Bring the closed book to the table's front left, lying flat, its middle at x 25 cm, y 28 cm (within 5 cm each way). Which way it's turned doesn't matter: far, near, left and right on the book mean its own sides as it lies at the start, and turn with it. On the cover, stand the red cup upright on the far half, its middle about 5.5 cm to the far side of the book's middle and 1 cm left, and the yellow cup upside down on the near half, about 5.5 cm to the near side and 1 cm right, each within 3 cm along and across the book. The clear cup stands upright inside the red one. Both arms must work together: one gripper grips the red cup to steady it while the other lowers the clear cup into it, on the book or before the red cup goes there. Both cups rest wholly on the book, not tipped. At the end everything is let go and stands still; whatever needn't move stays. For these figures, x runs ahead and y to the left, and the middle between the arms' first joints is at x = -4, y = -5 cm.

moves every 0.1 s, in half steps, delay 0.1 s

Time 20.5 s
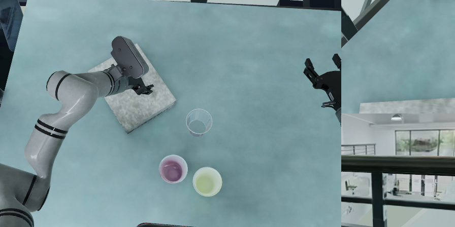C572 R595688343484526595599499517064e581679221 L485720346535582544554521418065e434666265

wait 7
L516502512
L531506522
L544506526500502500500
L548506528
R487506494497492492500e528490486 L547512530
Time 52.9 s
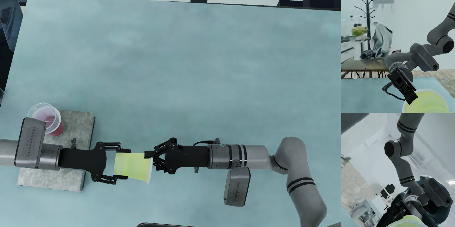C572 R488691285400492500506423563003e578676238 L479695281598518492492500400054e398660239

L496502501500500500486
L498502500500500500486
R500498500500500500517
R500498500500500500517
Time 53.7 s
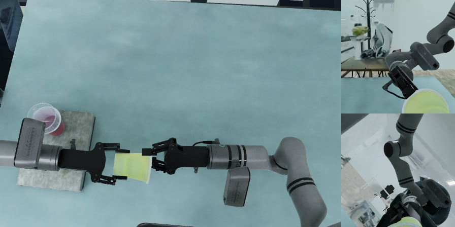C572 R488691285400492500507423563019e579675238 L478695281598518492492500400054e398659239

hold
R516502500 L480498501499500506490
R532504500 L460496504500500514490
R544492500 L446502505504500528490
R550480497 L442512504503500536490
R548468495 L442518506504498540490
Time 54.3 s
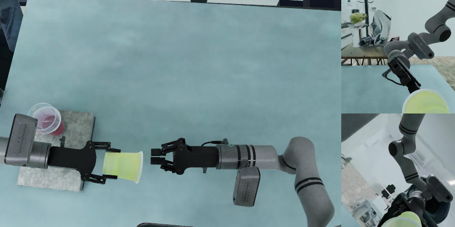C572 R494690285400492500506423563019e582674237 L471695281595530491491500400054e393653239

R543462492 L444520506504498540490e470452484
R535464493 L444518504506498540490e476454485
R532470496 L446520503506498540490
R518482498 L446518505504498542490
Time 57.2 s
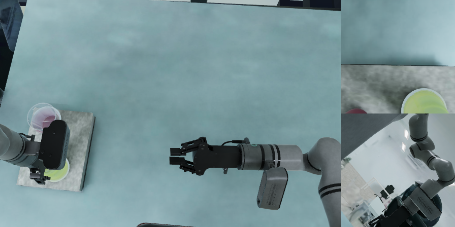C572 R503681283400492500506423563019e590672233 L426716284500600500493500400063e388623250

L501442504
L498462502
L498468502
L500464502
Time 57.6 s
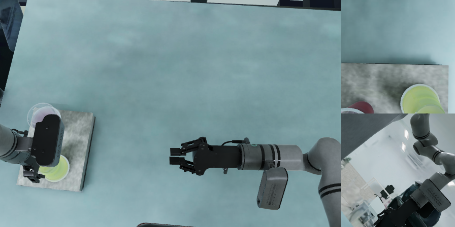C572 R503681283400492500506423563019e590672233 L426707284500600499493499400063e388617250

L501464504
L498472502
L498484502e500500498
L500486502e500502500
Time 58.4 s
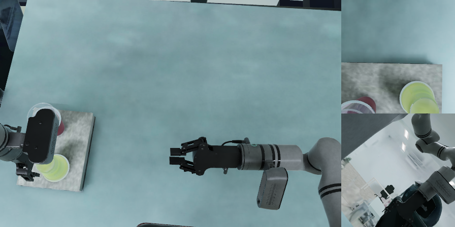C572 R503681283400492500506423563019e590672233 L426699284500600500493500400063e388614249

L501486504
L501492504
L501494504
L500496502
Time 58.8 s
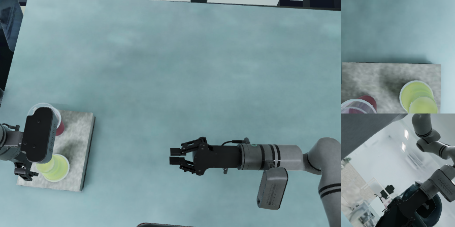C572 R503681283400492500506423563019e590672233 L426698284500600500493500400063e388612249

L500496502
hold
hold
hold
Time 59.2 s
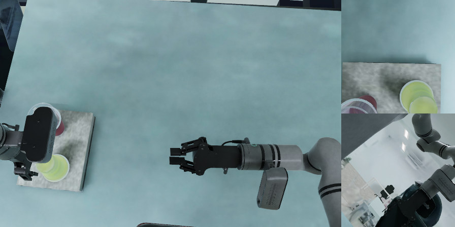C572 R503681283400492500506423563019e590672233 L426697285500600500493500400063e388612249

hold
hold
hold
hold
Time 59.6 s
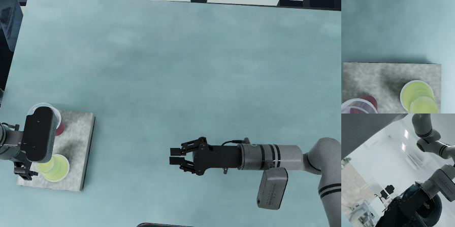C572 R503681283400492500506423563019e590672233 L426697285500600500492500400063e388612249

hold
hold
hold
hold
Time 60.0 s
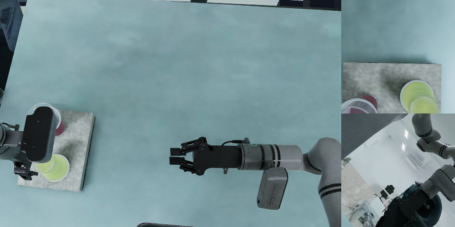C572 R503681283400492500506423563019e590672233 L426697285500600500492500400063e388612249

done
